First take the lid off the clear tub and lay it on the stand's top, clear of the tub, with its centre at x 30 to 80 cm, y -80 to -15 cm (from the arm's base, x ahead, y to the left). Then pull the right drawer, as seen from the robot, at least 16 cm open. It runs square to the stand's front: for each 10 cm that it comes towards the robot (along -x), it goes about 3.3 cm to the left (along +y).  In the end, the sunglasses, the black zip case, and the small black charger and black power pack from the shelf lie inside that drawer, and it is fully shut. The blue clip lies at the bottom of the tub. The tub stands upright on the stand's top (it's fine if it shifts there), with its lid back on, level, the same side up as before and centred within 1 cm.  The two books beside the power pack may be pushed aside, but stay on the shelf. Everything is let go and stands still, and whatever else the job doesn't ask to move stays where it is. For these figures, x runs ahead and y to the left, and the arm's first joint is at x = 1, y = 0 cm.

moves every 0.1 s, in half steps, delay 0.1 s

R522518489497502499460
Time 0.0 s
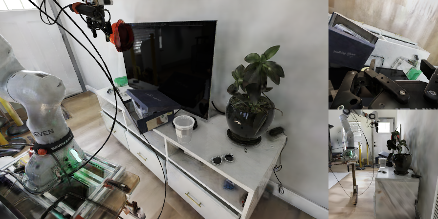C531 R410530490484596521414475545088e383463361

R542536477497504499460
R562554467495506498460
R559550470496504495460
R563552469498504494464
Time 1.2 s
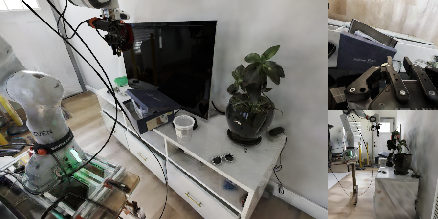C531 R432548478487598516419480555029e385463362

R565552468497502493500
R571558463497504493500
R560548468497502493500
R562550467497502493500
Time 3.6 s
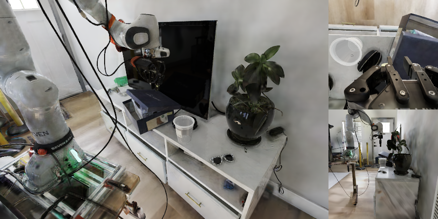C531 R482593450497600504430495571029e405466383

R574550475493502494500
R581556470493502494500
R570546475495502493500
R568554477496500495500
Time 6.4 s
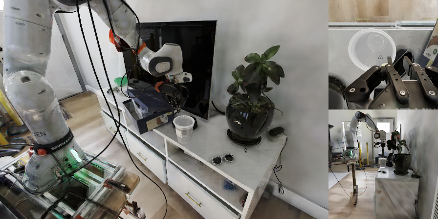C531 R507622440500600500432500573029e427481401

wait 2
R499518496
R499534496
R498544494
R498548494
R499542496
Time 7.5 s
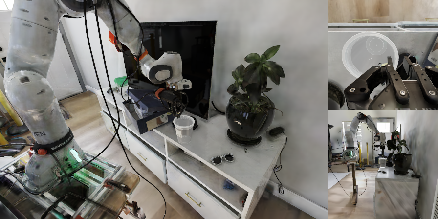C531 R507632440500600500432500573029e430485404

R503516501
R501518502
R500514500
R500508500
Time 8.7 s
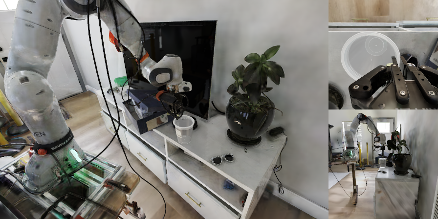C531 R507634440500600500432500573012e432486405

R499500498500500500489
R497500499500500500490
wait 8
R504466494500502500490
R509432490500506500490
R531430470499518498490
R549434450497532497490
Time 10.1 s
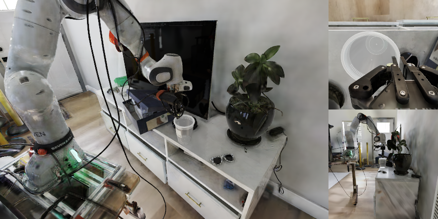C531 R509631440502600501433500574011e431486404

R549452444496534500490
R553468438496538500490
R557480439496542501490
R550486448496538501490
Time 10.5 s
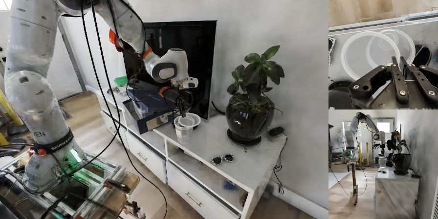C531 R516626432504600501445502583011e431484401

R559490447497542503490
R564494445497546503490
R556496456497540503490
R559502453497544503490
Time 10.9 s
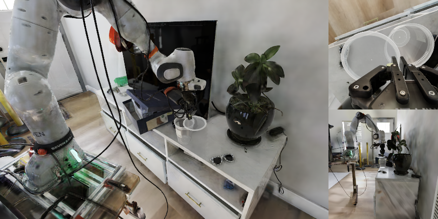C531 R524625423505600500461502592011e433485400

R563506452498548505490
R561522454498554505490
R560536457500556504490
R549558472500558504490
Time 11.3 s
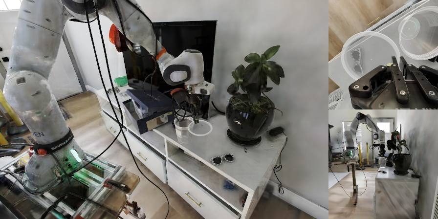C531 R533627415505600500487501599011e438490401

R542576486498558507490
R539586500498556507490
R540592510498554507490
R535572512498542505490
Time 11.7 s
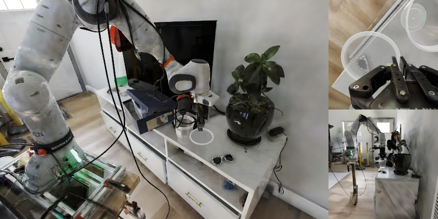C531 R536637413503600500511499599011e444497403

R535572512498540505490
R535574512500540504490
R535574512500538504490
R530576510500532504490
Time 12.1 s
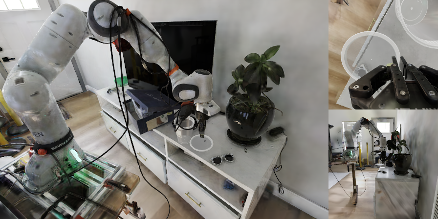C531 R539649414502600500530500596011e449508406

R526570511500524504490
R521552511500518504490
R518542512501512504490
R515532511501508502490
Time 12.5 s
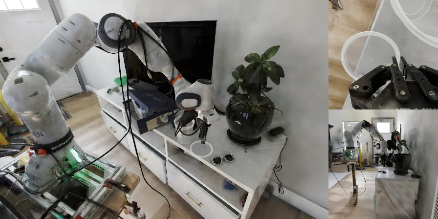C531 R541660414501600499540500592011e452517408

R513524512501506502490
R513520510
R513518510
R513516510
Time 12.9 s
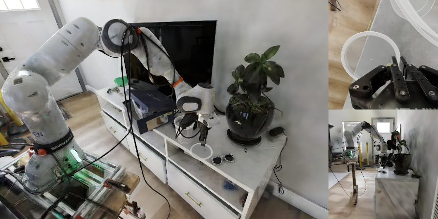C531 R542665414500600500541500591011e454521408

R513516510
R513516510
R512514508
R514510507
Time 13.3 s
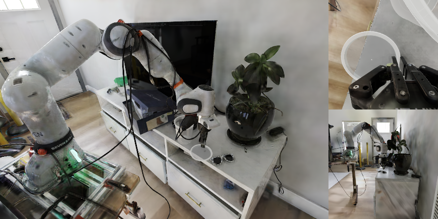C531 R541667414500600500541500591011e454523408

R514506507
R512506508
R512506508
R510506509
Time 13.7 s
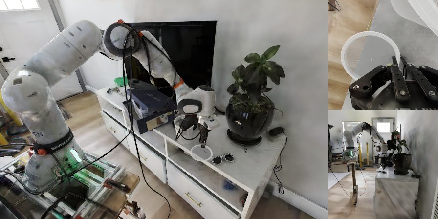C531 R542667414500600500541500591011e455523408

R509506507
R504506505
R501506502
R497506499
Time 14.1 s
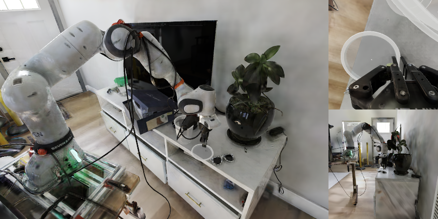C531 R544667415501600500543499590011e455524408

R496506500
R496506500
R495504498
R495504498
R493504498
R493504498
R493504498
R493490498499498503540
R492474497499498503540
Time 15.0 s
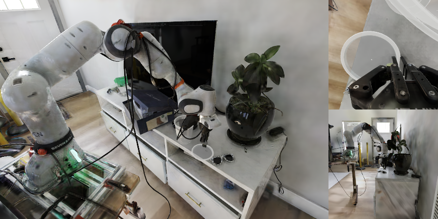C531 R544667415501600500543499590012e455524408

R481444486504500505537
R470414473510502505528
R449414451524508508519
R426420437539510512509
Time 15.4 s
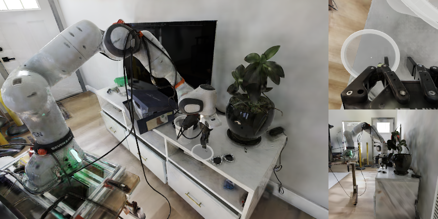C531 R544665414501600502544498590046e455522406

R407438429550512512500
R398452426552512512500
R417458449537506507500
R412466462530502499500
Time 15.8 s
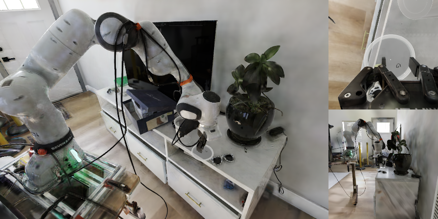C531 R537661404497597524553482583051e458513391

R404474475527500492500
R391482474527500487500
R409480471517498489500
R413494464516500487500
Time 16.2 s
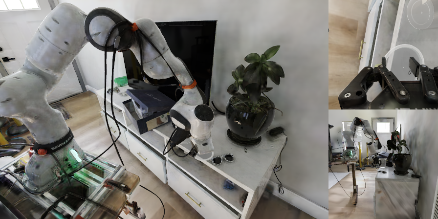C531 R525663399500591541555466576051e459508378

R416504467516502485500
R413518470518504484500
R424542472511506485500
R442564478505508485500
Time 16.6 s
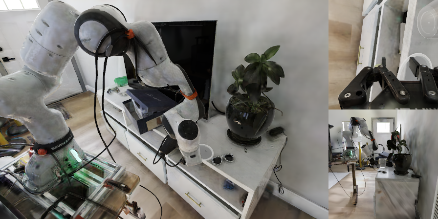C531 R518666397507587549556456570051e460509368

R456580485500510485500
R467564494496506491500
R481570495496506489500
R489574494493506488500
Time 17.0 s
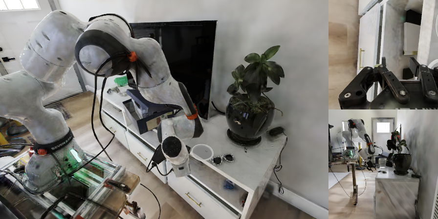C531 R512676396515584553558449564051e463516360

R491586495495508487500
R489570489494504490500
R492576490490506491500
R499580492486506493500
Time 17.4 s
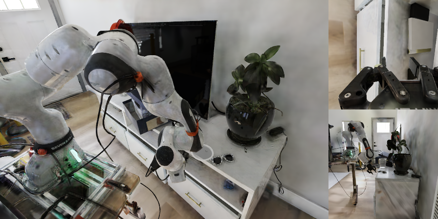C531 R511688397523582552560446559051e466528358

R502590495484508491500
R500572494485502495500
R500578496480502497500
R506582498477502496500
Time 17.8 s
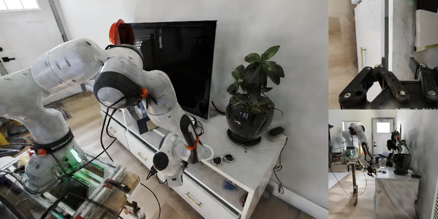C531 R512698398529582549562445556051e467538359

R509586496475502497500
R505574496478500498500
R504568494478498498500
R505558490478498498500
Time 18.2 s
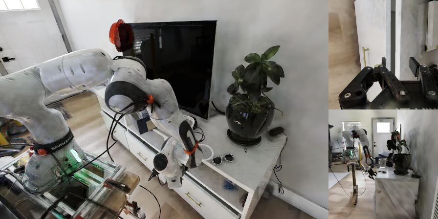C531 R514710401532584543565447555051e468548368

R505550485478498498500
R504542483480498499500
R502534484480496499500
R502528482480496499500
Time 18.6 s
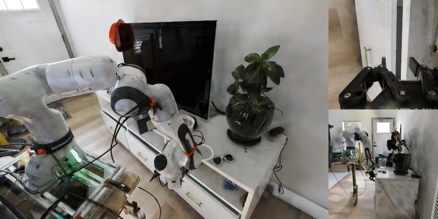C531 R515717402535585539566448555051e467555373

R499522481481494501500
R497520482483494500500
R498518484483494500500
R498518484483496500500
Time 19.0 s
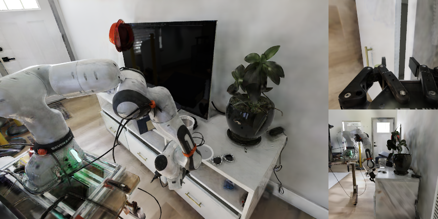C531 R516720402535586537566449555051e466559375

R495512483483494500500
R493506483486492501500
R493500483486492501500
R495496481486492501500e498490529
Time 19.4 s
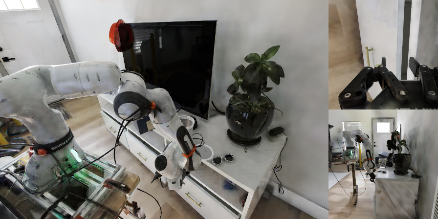C531 R516723402536586536566449555051e466561378

R495494481486492501500
R493494481486492501500
R493492488490494502500
R495490493494496500500
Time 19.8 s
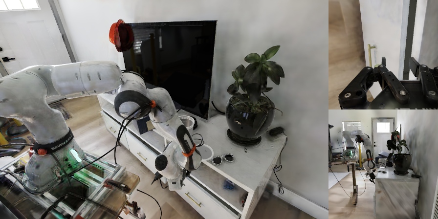C531 R516723401535588533566452558051e465561379

R499490496
R498490494
R496492495
R494494496
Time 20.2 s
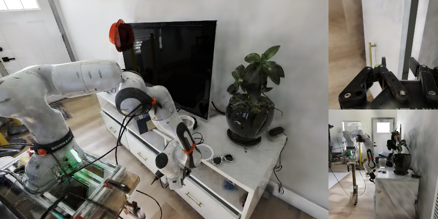C531 R516723400535588531565453560051e465561381

R493496498
R494498502
R497498503
hold
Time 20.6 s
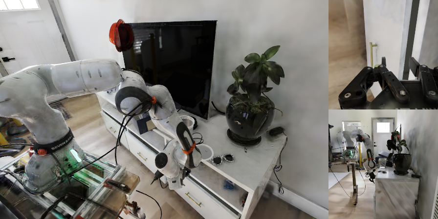C531 R515722400534589531565454561051e465560381

hold
R503498503
R503500503
hold
R501500504
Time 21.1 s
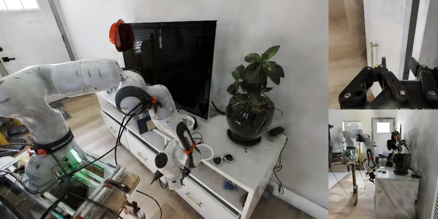C531 R515722399534589531565454560051e465560381

R501500504
hold
hold
hold
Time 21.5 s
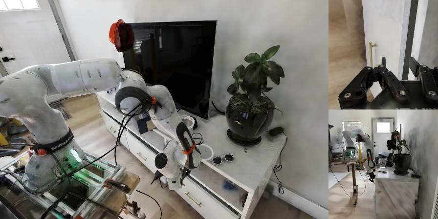C531 R516722400535588532565453560051e466560381

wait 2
R504514505
R507522508
R511530511
R512532508
R513538506
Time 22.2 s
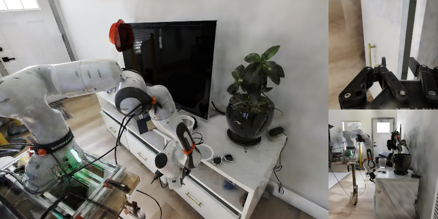C531 R516722401535588532565452559051e465560381

R512540504
R512540504
R512540504e484550524
R512540504e481550527
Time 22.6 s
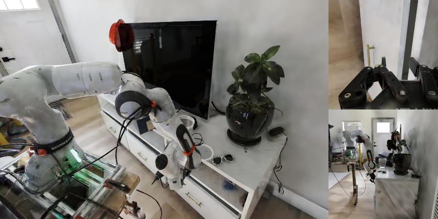C531 R517725402536587533564451559051e465564381

R512538504
R510534503495498504500
R508528499495498504500
R507526495493500505500
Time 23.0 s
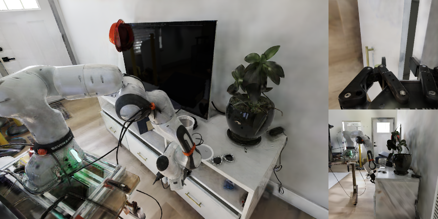C531 R518727403536587534564451559051e464566381

R506522493493500503500
R506520493493500503500
R504520494493500503500
R505518496494500502500
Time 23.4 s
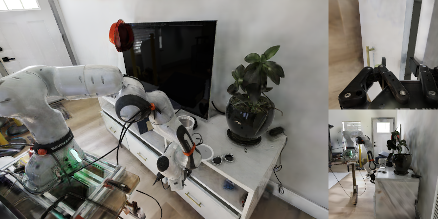C531 R518728403535587533564451560050e463567382

R506512500
R508506499
R507500497
R505498496
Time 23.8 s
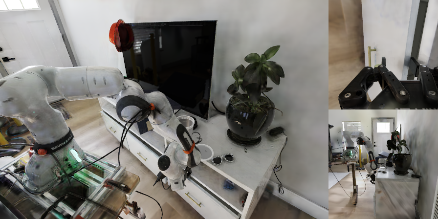C531 R518730403534589531564454561050e462570385

R505496496
R502496499
hold
hold
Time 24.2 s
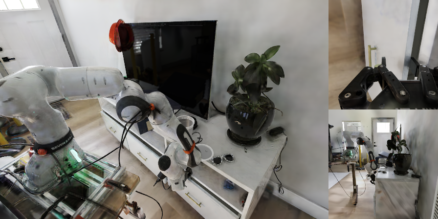C531 R519730402535589531565454561050e462570385

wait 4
R499496503
R500496504
R500496504
R499496503
R488504492501500502500
R475510480499500503500
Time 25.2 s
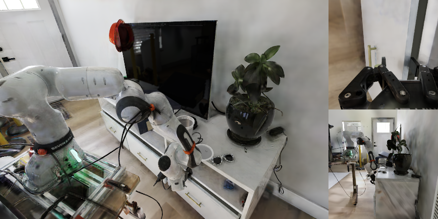C531 R519730402535588531565453560050e462570384

R452510461493498509500
R430510444486498514500
R428510442486498514500
R407508429478498521500
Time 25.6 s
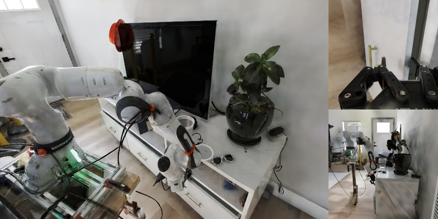C531 R517730400534589531566455560051e463569383

R393508420474498527500e504476520
R380506414469496531500e501476525
R371506413466496535500
R365506414465498537500
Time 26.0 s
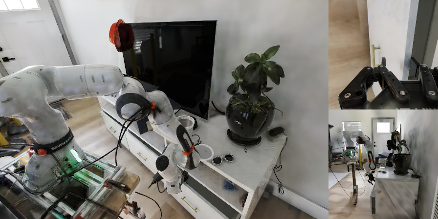C531 R508730392525594523570466563051e463566383

R367506419465498537500
R366506426465498537500
R367504430467500537500e499510492
R378504436470500533500
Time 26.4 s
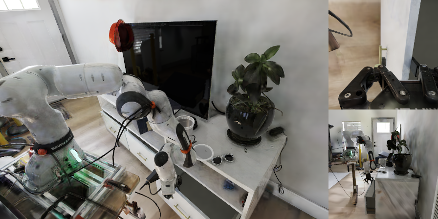C531 R495730384512599510572485568051e464566383

R390506438471502531500
R400506443474502527500
R410508447479502523500
R423510453482502520500e493538460
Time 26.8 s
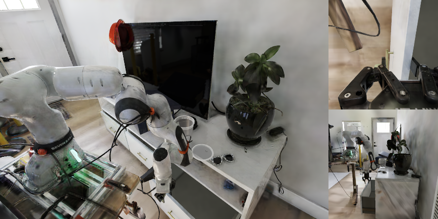C531 R483729377499600498573502568051e464567380

R435510461485500517500e491536471
R444512466486500514500
R449512469488502513500
R453510469487500511500
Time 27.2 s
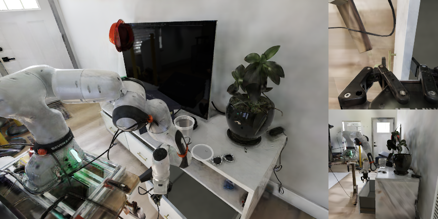C531 R478729374493600494573509568051e464569375

R455512468489500511500e491524504
R454512466489498511500
R454512465489500511500
R458512465488500509500
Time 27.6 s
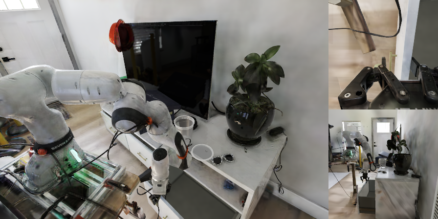C531 R476729373491599493573512568051e464570374

R460512469488500509500
R463512472490500508500
R466512473490500506500
R467512472490500506500
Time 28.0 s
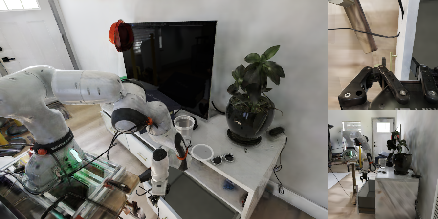C531 R475729372490599492573513568051e463570374

R468512474490500506500
R471512475491500506500
R477510481493498505500
R487508488
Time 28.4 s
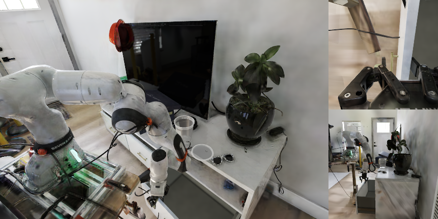C531 R471730369487599489572517567051e463572375

R498502494
R506500500
R510498503
R510496503
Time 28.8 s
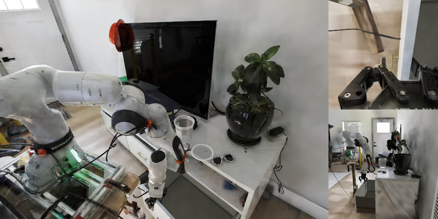C531 R469730368486598488572518567051e462573375

R510496503
R510498503
R508498503
R506498504
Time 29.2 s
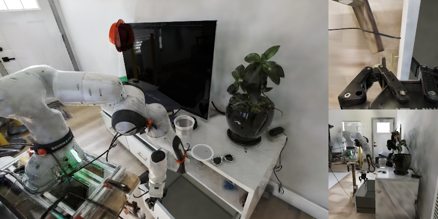C531 R470730368487598487572518567051e462573375

R504498505
R504498505
R501498504
R501498504
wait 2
R503452503500500500492
R506408504502500499492
R526384507503484497495
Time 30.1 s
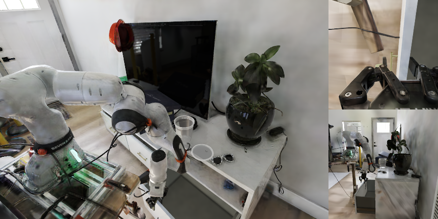C531 R471729368487598487572518567045e463571376

R542374509507468495500
R553378514510456492500
R553388514512450493500
R552396512512444493500e508372514
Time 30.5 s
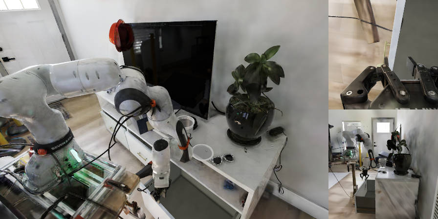C531 R481712370493599486560515578042e466554380

R547402511513442495500
R546406514512442493500
R545408517512442493500
R543410522509440494500e489394515
